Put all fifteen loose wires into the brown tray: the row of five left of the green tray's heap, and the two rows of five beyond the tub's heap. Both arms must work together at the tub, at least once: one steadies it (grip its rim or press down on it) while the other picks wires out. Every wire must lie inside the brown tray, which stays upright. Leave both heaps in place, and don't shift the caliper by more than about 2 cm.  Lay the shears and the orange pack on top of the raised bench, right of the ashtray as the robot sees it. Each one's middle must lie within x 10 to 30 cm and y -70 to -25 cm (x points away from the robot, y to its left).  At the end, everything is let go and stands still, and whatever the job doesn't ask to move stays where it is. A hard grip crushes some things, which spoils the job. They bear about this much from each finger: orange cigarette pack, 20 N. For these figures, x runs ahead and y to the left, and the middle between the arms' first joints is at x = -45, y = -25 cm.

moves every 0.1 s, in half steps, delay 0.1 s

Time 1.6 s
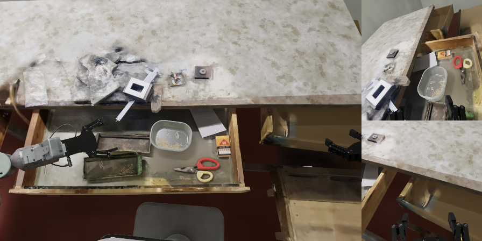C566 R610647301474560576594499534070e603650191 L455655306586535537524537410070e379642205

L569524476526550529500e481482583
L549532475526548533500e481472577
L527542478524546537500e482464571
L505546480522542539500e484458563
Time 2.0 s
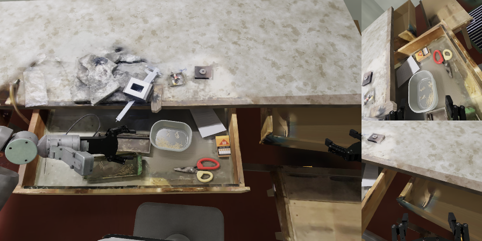C566 R610647301474560576594499534070e603650191 L467662300585550515483553417070e376638221

L485550485522538539500e485452551
L467552488520536541500e486450541
L449550491516532541500e488450535
L436544498514528539500e487448525
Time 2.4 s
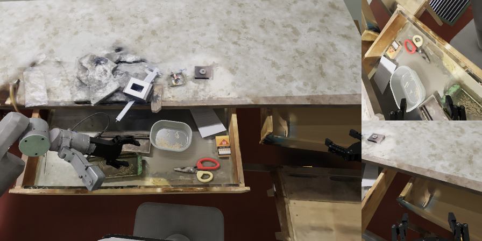C566 R610647301474560576594499534070e603650191 L463673297570571502447554435070e373630230

L424542500512524539500e489450517
L418536503512520537500e490454509
L416528503510518533500e492458502
L416524503508514532500e492462498
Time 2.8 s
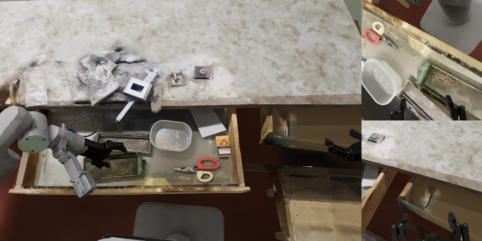C566 R610647301474560576594499534070e603650191 L448681296549587498424542451070e371620233

L420518505506512530500e494466496
L428512502503510524500e496472494
L438508504503506520500e496478492
L448506501503504516500e498482492
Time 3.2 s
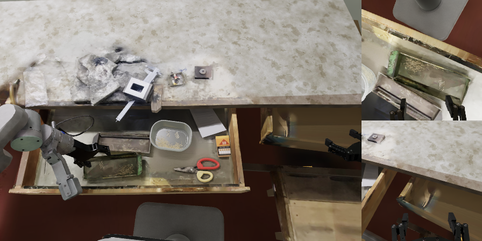C566 R610647301474560576594499534070e603650191 L433685296531595498413528459070e370614233

L464504500503504512500e498488494
L478502501502502508500e498492496
L490500501e500496498
hold
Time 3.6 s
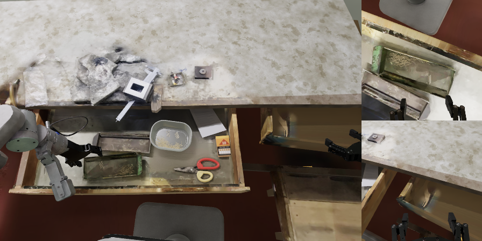C566 R610647301474560576594499534070e603650191 L427686297524597499411522461070e369612232

hold
hold
hold
L504520500501500510460
L508540502501500522460
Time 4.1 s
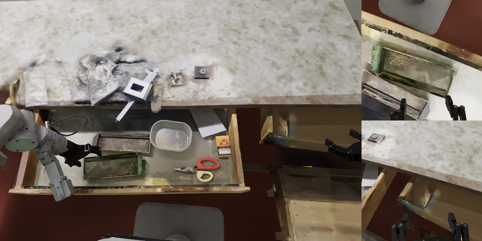C566 R610647301474560576594499534070e603650191 L426687297522597500410520461064e369613233

L522560497500502526465
L524568497500502530485
L520562497499502520494
L510550501501502512500
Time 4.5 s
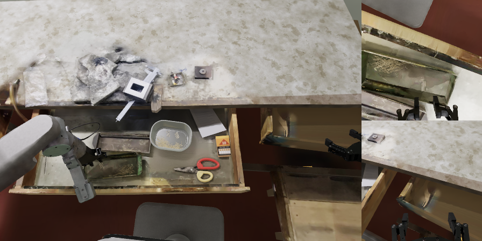C566 R610647301474560576594499534070e603650191 L428698297504600500408503461024e372618241

L504540502
L504536496e505496516
L502520498e503490510
L498504500
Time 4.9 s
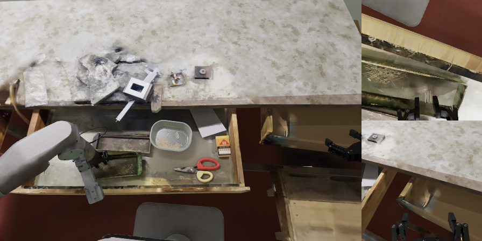C566 R610647301474560576594499534070e603650191 L429706297500600500408500461024e374620245

hold
hold
hold
L496512500
L492522498498500500500
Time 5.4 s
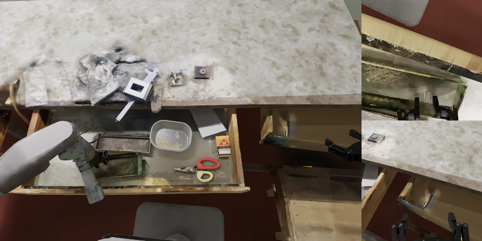C566 R610647301474560576594499534070e603650191 L429706297500600501408500461024e374619245

L494522494
L498516496
L502512498
L502512498
